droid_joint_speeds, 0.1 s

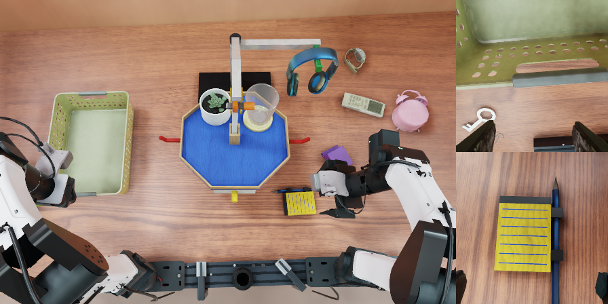R joints -12 83 42 -61 -34 -109, 187 -199 75, -3 57 -82, 100 4 -1, 93. L joints 43 90 70 -72 -2 49, 185 434 127, -6 0 -100, -10 -99 1, 54. Camera 33 31 895, 32 0 -95, -2 -100 -1

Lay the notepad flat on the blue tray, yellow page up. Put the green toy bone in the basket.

[0.00, -0.01, 0.00, 0.00, 0.00, 0.00, 0.00, 0.26, 0.50, 0.58, -0.08, 0.03, -0.25, 0.41]
